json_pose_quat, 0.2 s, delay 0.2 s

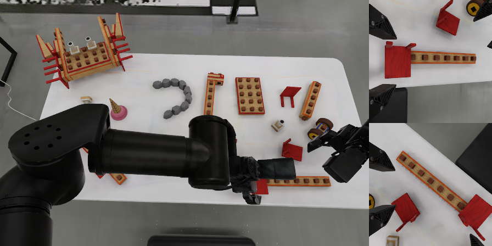R 380 -317 103, 0 0 -100, 74 67 0, 61. L 308 -132 56, 0 -50 -86, -100 -1 0, 79. Camera 213 86 740, 39 1 -92, 2 -100 0
{"right": {"position": [0.380, -0.317, 0.103], "rotation": [0.002, 0.403, 0.915, 0.002], "gripper": 0.061}, "left": {"position": [0.308, -0.132, 0.056], "rotation": [0.184, 0.686, -0.679, 0.185], "gripper": 0.079}}

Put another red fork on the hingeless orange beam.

{"right": {"position": [0.403, -0.296, 0.095], "rotation": [0.001, 0.255, 0.967, -0.002], "gripper": 0.085}, "left": {"gripper": 0.080}}
